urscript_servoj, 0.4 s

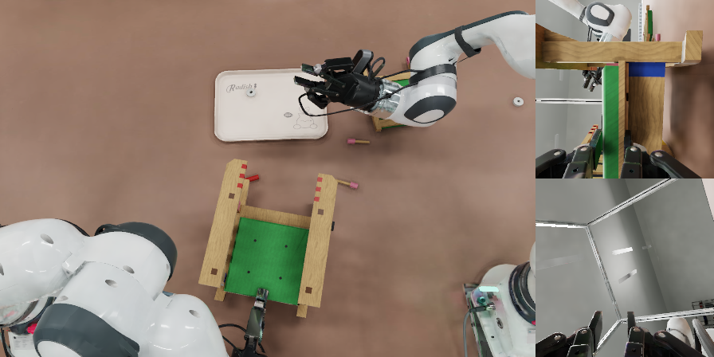R joints -17 45 42 -126 105 96 -64, 439 -56 262, 4 91 42, -29 41 -86, 27. L joints -85 59 -40 -115 92 53 -77, -1 41 100, 98 -21 4, 4 -1 -100, 22. Camera -82 7 1034, 35 2 -94, -1 -100 -2
servoj([-0.3014, 0.7881, 0.7246, -2.1916, 1.8394, 1.6822, -1.1100]) # right
rq_move(173) # right
servoj([-1.4900, 1.0222, -0.7026, -2.0008, 1.6122, 0.9263, -1.3396]) # left
rq_move(188) # left

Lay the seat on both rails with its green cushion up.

rq_move(172) # right
servoj([-1.4932, 1.0255, -0.6996, -1.9958, 1.6108, 0.9247, -1.3428]) # left
rq_move(140) # left
